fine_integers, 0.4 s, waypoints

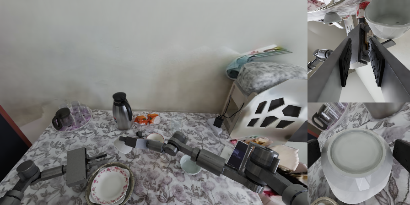R 609 149 106, 54 71 -44, 40 -68 -61, 93. L 488 256 102, 35 -94 -2, 93 34 16, 20. Base. Camera 56 1 798, 80 0 -61, 0 -100 0
60910,14883,10567,-21486,-1813,-8996,9324,48841,25618,10181,10513,12815,-8152,2043,0,0,0

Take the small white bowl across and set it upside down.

61994,14486,9926,-22017,-5080,-9995,7785,48855,25620,10182,10511,12810,-8156,1997,-6,13,1
